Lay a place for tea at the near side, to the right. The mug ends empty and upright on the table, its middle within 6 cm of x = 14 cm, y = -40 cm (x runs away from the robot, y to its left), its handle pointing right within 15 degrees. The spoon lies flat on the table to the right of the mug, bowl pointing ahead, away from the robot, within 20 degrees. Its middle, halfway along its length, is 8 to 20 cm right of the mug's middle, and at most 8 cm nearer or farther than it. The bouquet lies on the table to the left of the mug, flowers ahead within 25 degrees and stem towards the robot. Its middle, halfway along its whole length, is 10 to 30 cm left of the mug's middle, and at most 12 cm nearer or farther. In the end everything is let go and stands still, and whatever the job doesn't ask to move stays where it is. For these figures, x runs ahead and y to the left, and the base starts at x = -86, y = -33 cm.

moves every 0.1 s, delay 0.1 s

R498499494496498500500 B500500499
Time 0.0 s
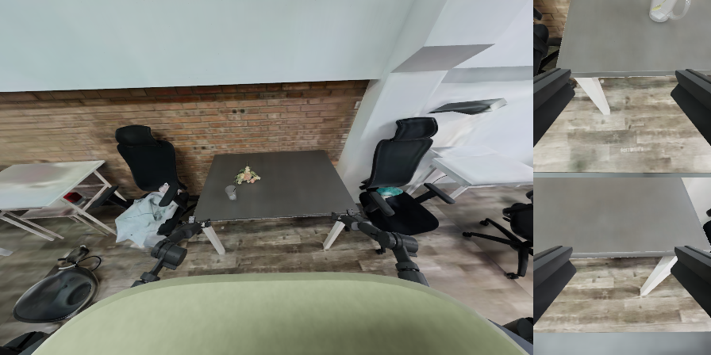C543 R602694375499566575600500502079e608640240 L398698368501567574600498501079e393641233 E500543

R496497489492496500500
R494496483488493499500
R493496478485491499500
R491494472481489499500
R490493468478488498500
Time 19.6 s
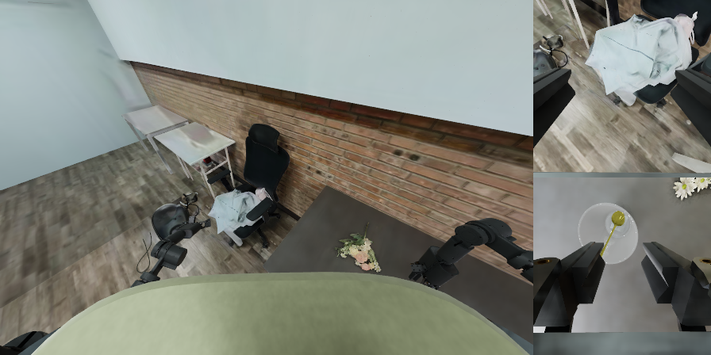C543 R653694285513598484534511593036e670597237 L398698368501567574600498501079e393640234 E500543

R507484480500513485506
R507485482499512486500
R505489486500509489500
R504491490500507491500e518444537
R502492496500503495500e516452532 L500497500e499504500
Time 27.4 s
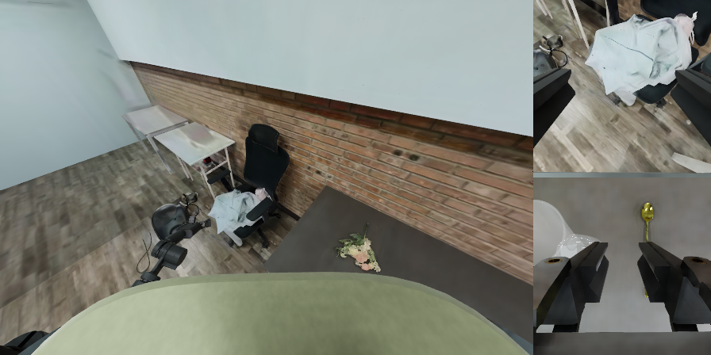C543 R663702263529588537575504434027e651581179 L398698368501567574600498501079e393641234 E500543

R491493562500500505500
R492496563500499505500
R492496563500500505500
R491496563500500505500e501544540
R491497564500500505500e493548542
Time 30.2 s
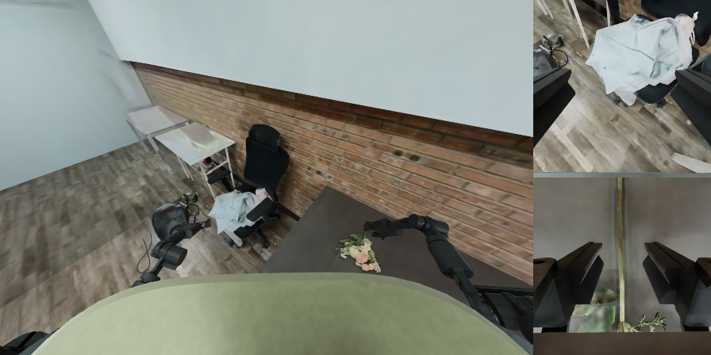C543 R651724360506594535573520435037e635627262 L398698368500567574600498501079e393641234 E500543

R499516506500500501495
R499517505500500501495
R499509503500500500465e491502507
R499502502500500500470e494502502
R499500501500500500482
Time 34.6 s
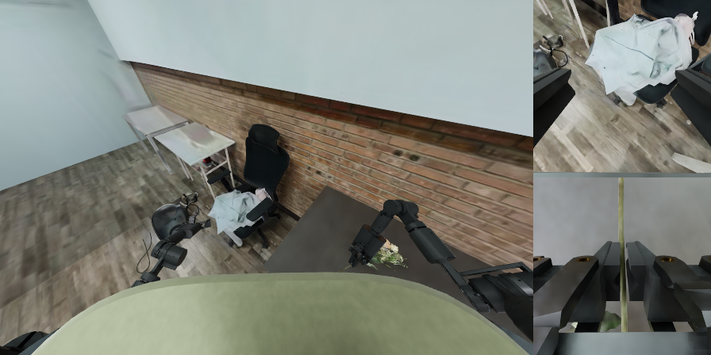C543 R598709308482593468456521587005e633626268 L398698368500567574600498501079e393641234 E500543

R485527486500479500496
R491521491500485500496
R494516495500488500496
R496515497500494500496
R496515498
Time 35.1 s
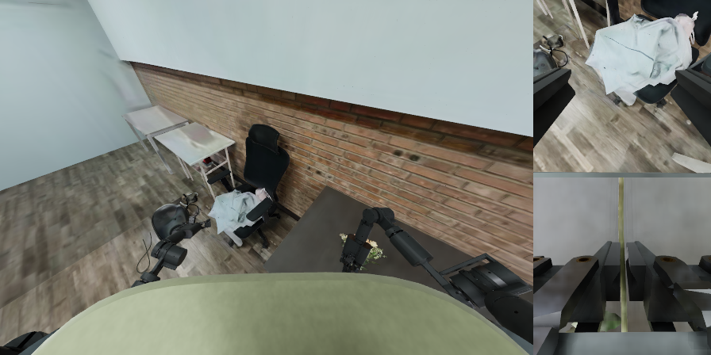C543 R593720304490593465435521573005e626629270 L398698368500567574600498501079e393641234 E500543

R498516499
R499516499
R499516500e490505498
R500516500e489505499
R499509500500500500528
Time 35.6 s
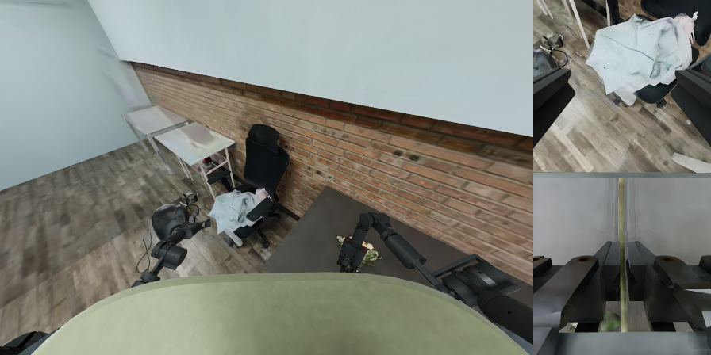C543 R593728303490593465435521573005e623630270 L398698368500567574600498501079e393641234 E500543

R499503500500500500528
R500500500500500500525
R500500500500500500507
hold
hold
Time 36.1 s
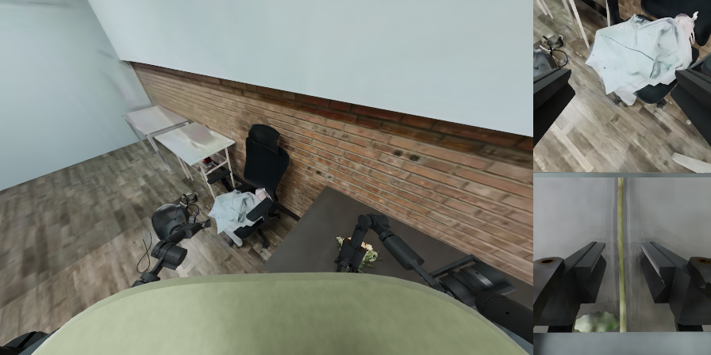C543 R592729303490593465435521573032e622630270 L398698368500567574600498501079e393641234 E500543

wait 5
R500487503
R499474506
R498464507
R497460506
R494456503500500500515
R490452501500500500515
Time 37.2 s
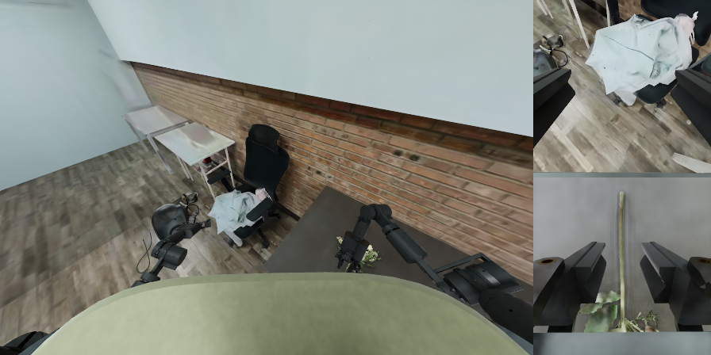C543 R590710306490593465435521573036e624629272 L398698368500567574600498501079e393641234 E500543

R491459499501500500519e495500503
R492467499501499500511e492501502
R495484498499500500507
R498496499
hold
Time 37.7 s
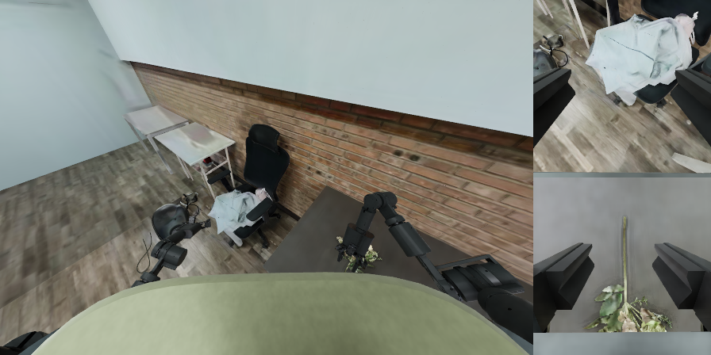C543 R587697305490593465435521573053e623628273 L398698368500567574600498501079e393641234 E500543

hold
hold
hold
hold
hold
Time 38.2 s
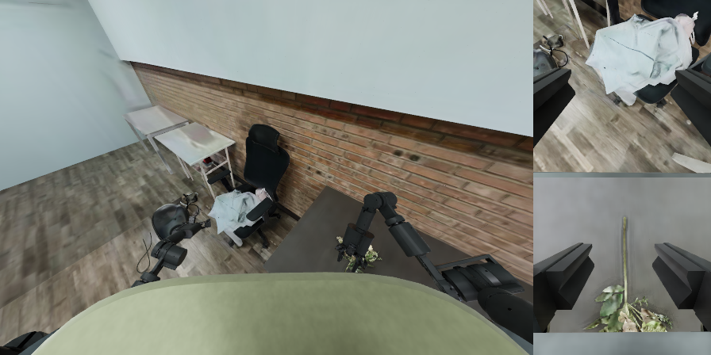C543 R587697305490593465435521573053e623628273 L398698368500567574600498501079e393641234 E500543

hold
hold
hold
hold
hold
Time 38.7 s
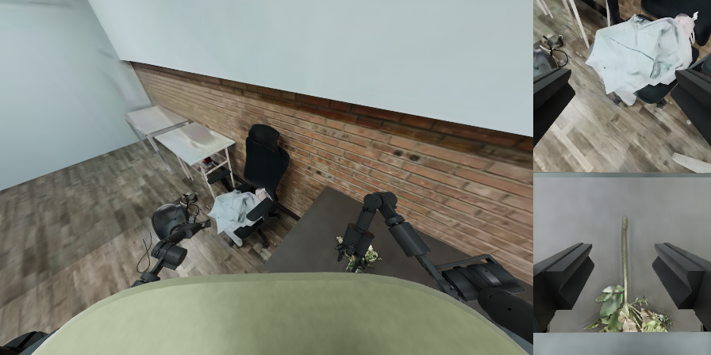C543 R587697305490593465435521573053e623628273 L398698368500567574600498501079e393641234 E500543

hold
hold
hold
hold
hold
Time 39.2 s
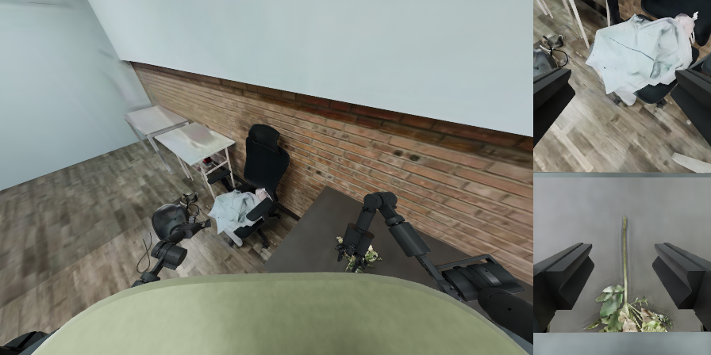C543 R587697305490593465435521573053e623628273 L398698368500567574600498501079e393641234 E500543

done
